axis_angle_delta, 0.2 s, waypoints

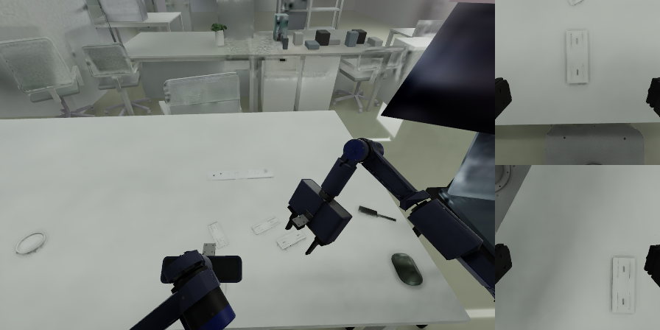R 623 -135 166, -20 36 -91, 88 48 0, 82. L 525 93 174, 41 1 -91, 1 -100 0, 82. Base. Camera 253 1 742, 76 1 -64, 1 -100 -1

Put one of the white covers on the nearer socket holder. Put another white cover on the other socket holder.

right position: 0.0 0.0 0.0; rotation: 0.69 0.52 0.50 0.1; gripper: 8.2
left position: 0.0 0.0 0.0; rotation: -0.60 0.71 -0.37 0.1
base: 1.0 0.1 0.0
